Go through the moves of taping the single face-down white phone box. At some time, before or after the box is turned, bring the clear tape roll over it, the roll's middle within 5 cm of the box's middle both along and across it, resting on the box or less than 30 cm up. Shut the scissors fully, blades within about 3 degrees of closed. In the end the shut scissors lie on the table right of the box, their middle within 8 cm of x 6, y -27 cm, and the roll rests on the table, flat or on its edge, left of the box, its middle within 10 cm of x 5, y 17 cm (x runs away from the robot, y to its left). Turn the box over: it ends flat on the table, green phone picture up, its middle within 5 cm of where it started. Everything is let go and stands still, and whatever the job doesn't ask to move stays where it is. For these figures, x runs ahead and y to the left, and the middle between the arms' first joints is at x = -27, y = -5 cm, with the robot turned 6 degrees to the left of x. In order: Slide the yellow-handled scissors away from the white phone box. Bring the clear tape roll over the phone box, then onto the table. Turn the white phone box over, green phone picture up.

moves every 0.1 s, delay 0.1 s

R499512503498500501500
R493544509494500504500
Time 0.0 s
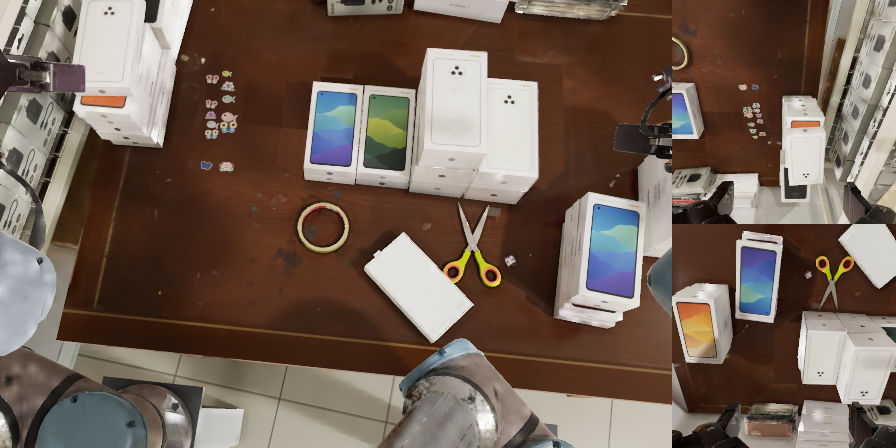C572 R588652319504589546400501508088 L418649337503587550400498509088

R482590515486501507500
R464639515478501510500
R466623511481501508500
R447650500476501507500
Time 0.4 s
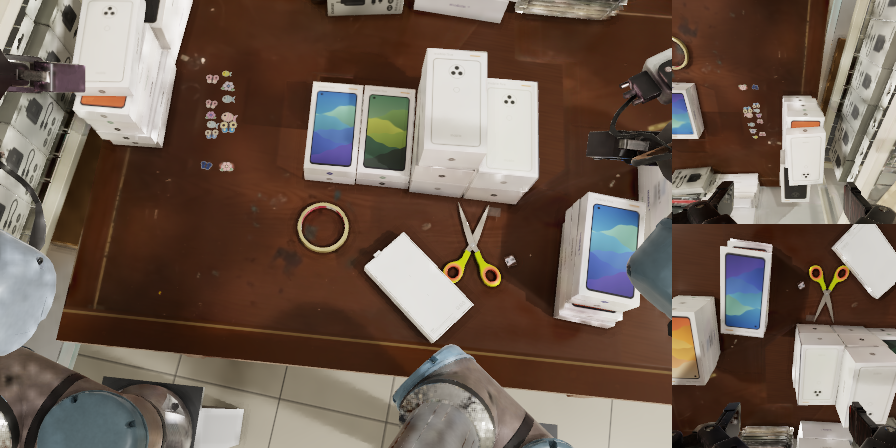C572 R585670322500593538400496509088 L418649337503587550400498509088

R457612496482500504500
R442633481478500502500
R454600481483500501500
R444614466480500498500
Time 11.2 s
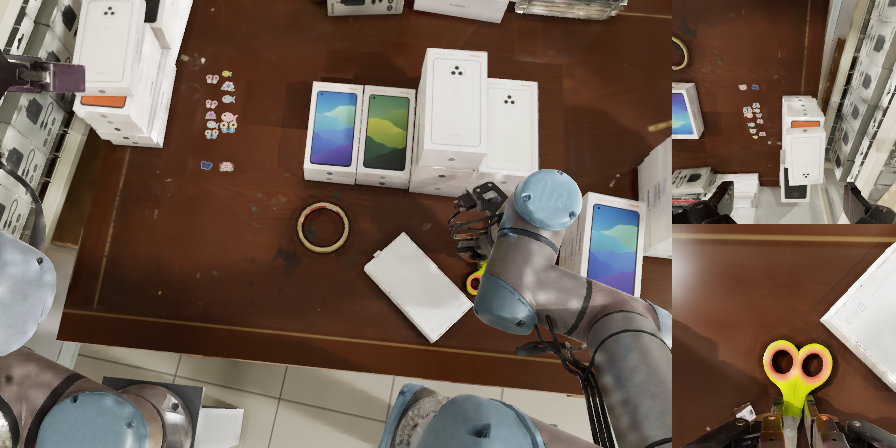C572 R563753309500600501400500509020 L418649337503587550400498509088

R502502498
R501502498
hold
hold
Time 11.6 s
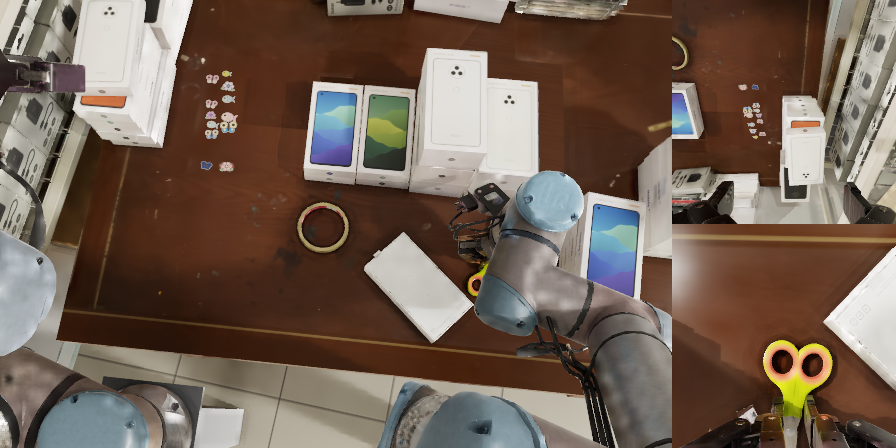C572 R564753309500600501400500509020 L418649337503587550400498509088

hold
R500500500500500500514
R500499500500500500513
R500495500500500500513
R500491500500500500513
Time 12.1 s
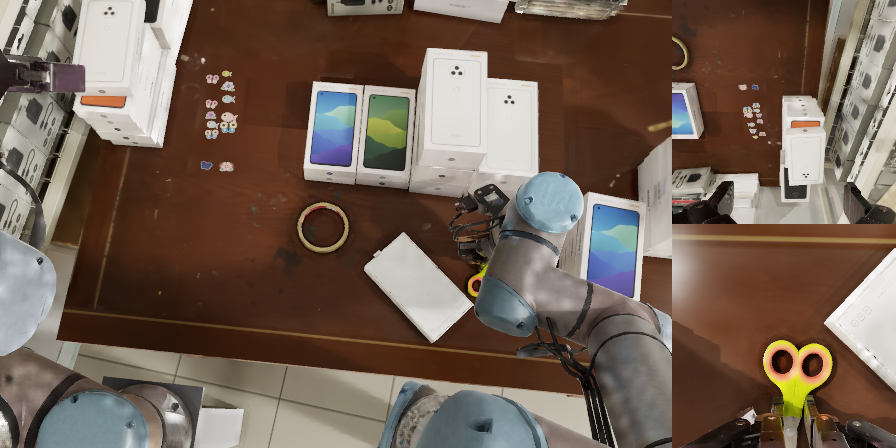C572 R564754308500600501400500509020 L418649337503587550400498509088

R500468500500500500513
R500446501
R500450501
R500461501
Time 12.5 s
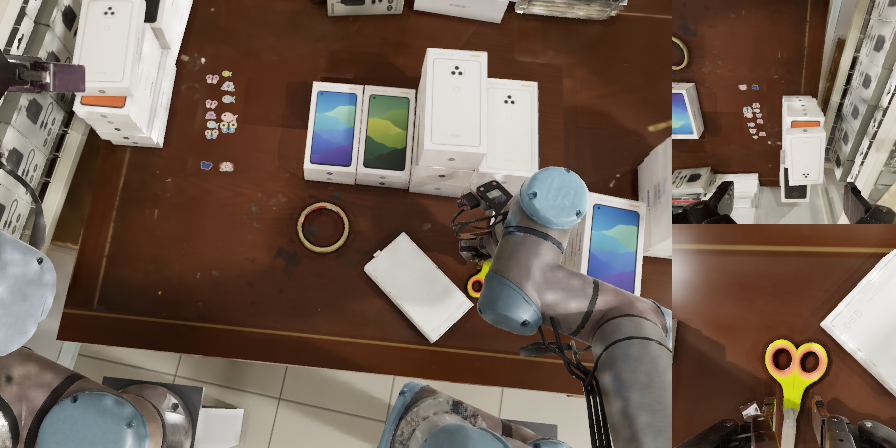C572 R564746308500600500400500509033 L418649337503587550400498509088

R500476500
R500487500
R500493501
R500496501
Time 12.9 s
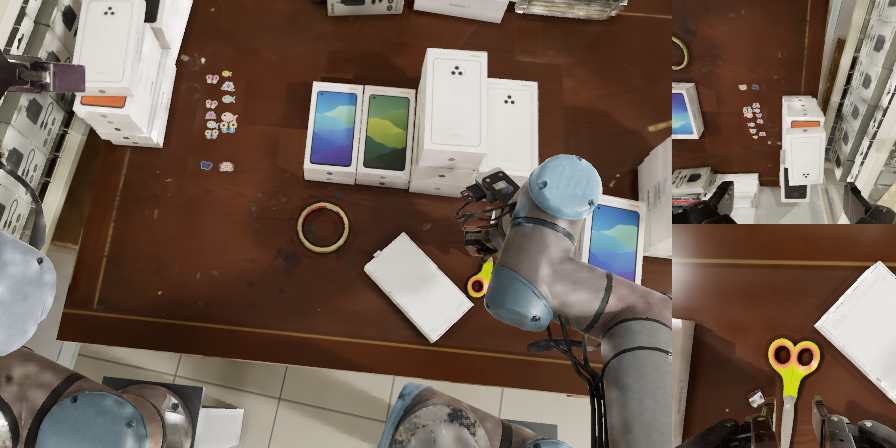C572 R564740308500600500400500509033 L418649337503587550400498509088

R500498501
hold
hold
hold
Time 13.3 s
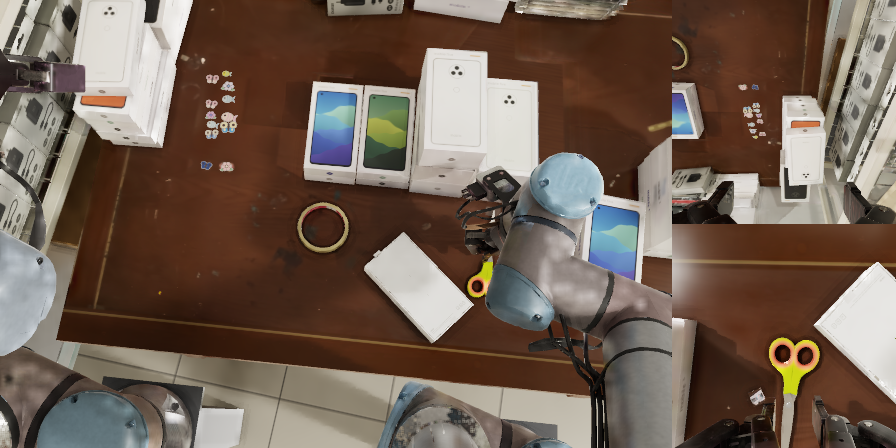C572 R564740309500600501400500509033 L418649337503587550400498509088

hold
L507507504499500500500
L526527515495501498500
L555557527490501497500
L588595535484502496500
L579584529486501496500
L599613523482501497500
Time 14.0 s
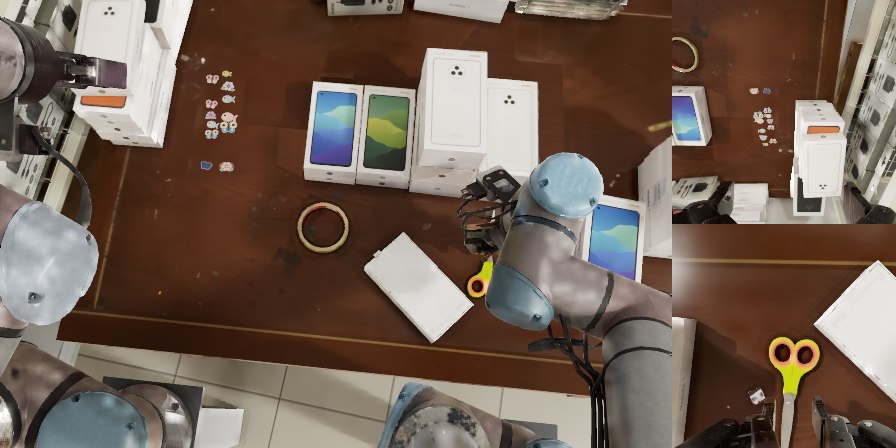C572 R564740309500600501400500509033 L429661343506590544401501510088

L575587513486501498500
L593616502482500499500
L570590498486500500500
L585619483482499501500
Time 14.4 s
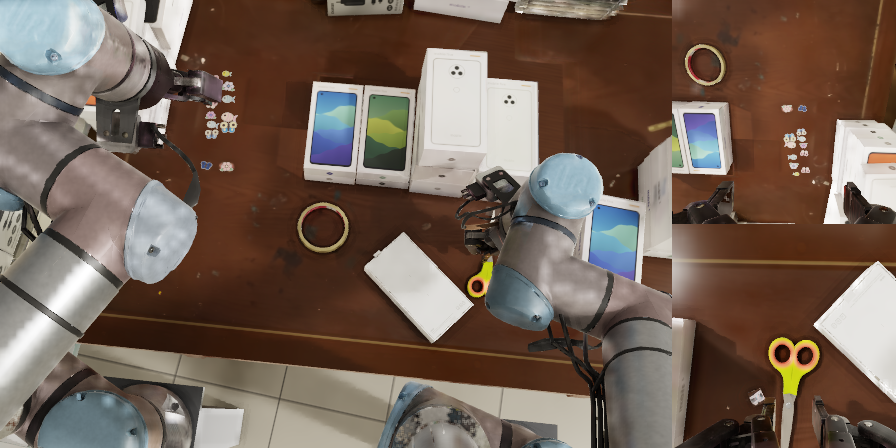C572 R564740308500600500400500509033 L452688348508595530401506510088

L564593483486499501500
L572617466483499503500
L553589470487499503500
L556607455485499505500
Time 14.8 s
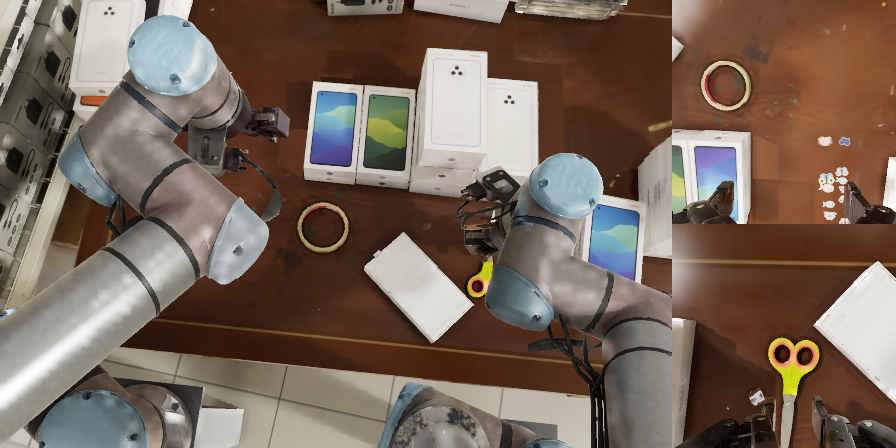C572 R564740308500600500400500509033 L467710345508598519401506509088

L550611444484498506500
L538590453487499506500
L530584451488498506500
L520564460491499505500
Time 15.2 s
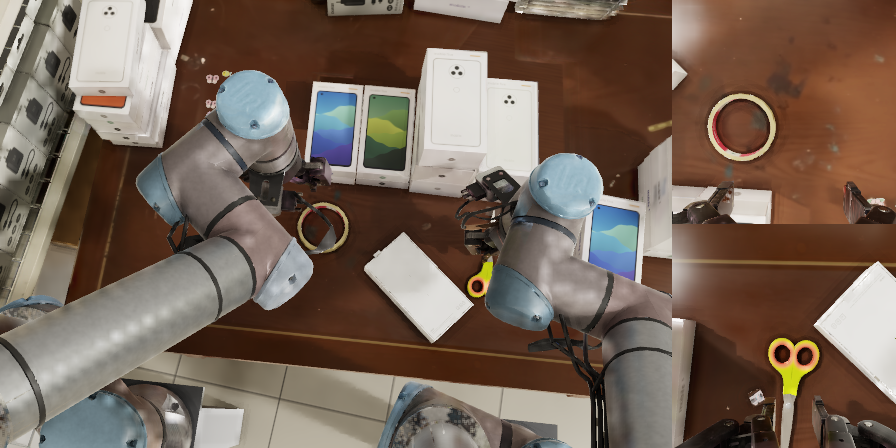C572 R564740308500600500400500509033 L480734334504600507400503507088

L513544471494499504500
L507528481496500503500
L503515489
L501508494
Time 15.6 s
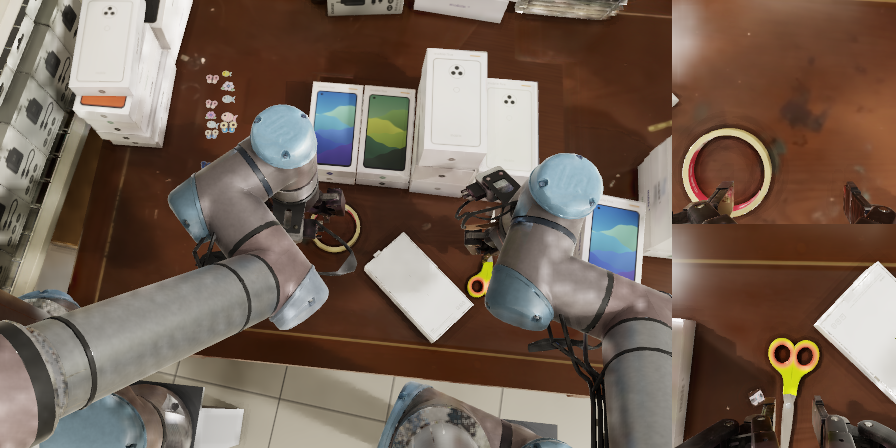C572 R564740308500600500400500509033 L484746327500600501400500506088

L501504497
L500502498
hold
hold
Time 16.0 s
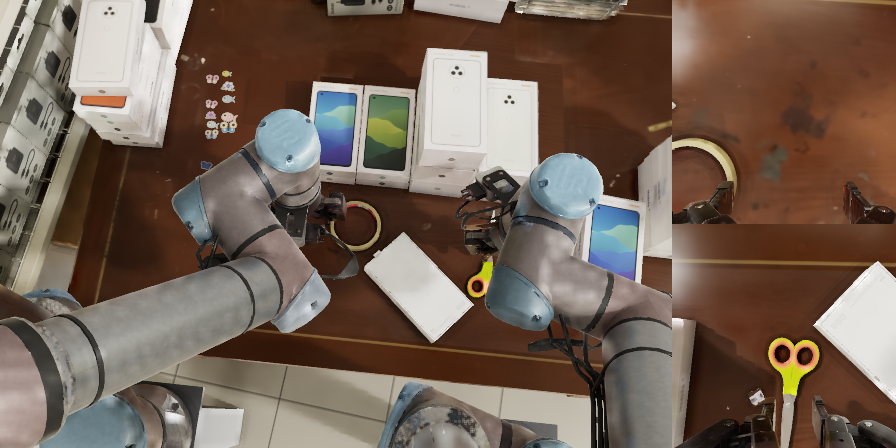C572 R564740308500600500400500509033 L484748325499600500400499507088

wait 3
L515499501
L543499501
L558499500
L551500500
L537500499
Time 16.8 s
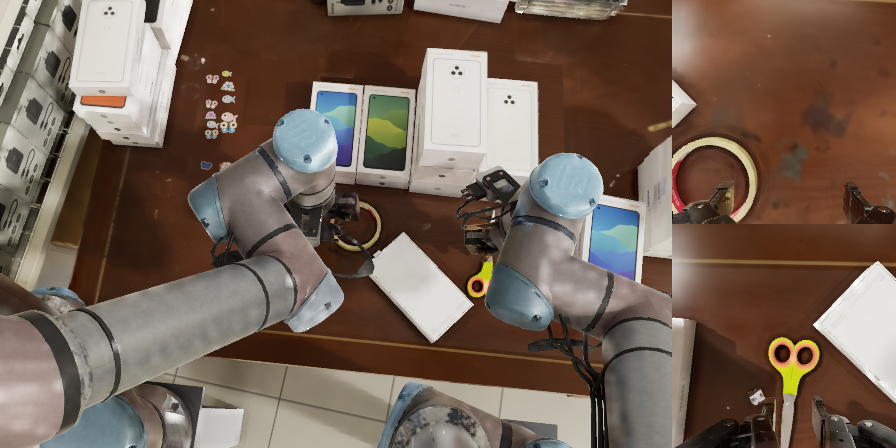C572 R564740308500600501400500509033 L491748326500600500400500507088

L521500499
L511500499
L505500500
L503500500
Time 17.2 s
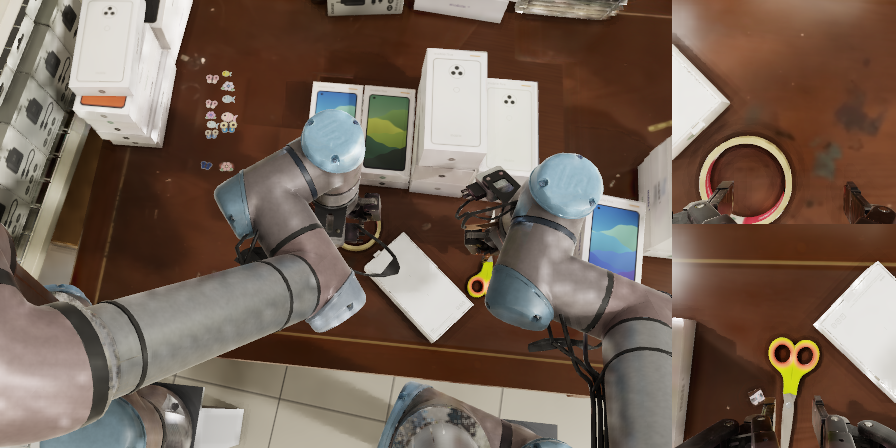C572 R564740308500600501400500509033 L498748326500600500400500507088

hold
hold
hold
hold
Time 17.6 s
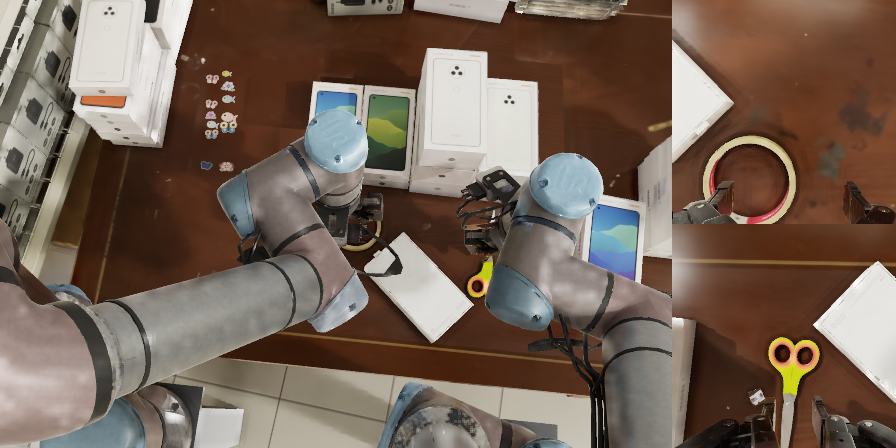C572 R564740308500600501400500509033 L499748326499600500400499507088

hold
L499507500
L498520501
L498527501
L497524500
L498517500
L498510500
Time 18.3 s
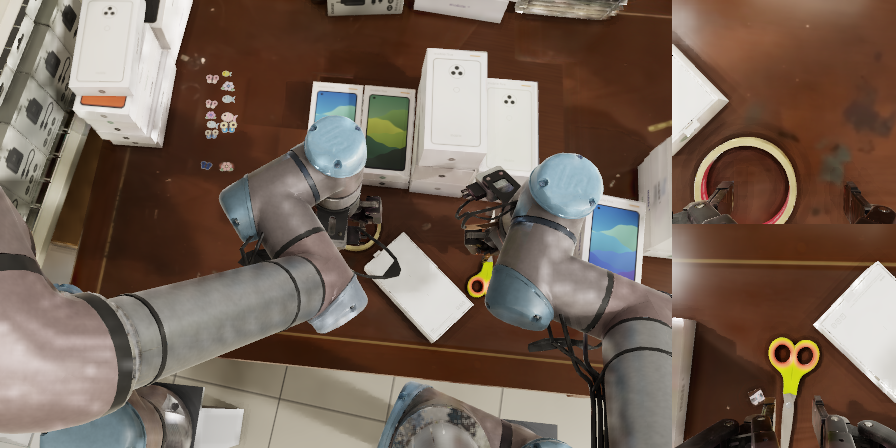C572 R564740308500600501400500509033 L499753326500600500400500507088

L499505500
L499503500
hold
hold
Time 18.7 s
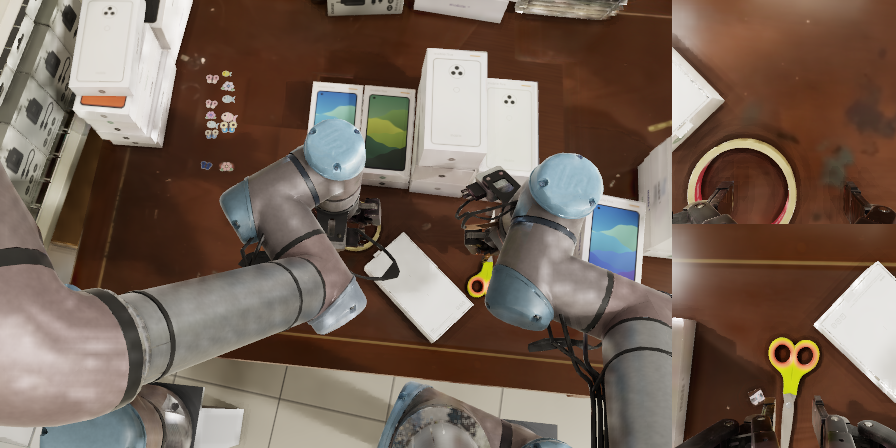C572 R564740308500600501400500509033 L498754326500600500400500507088

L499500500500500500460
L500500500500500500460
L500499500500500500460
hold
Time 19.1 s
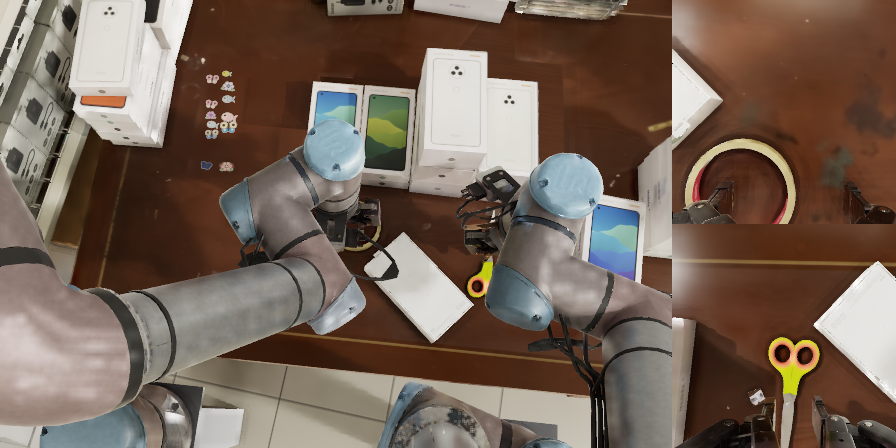C572 R564740308500600501400500509033 L498755326499600500400499507080

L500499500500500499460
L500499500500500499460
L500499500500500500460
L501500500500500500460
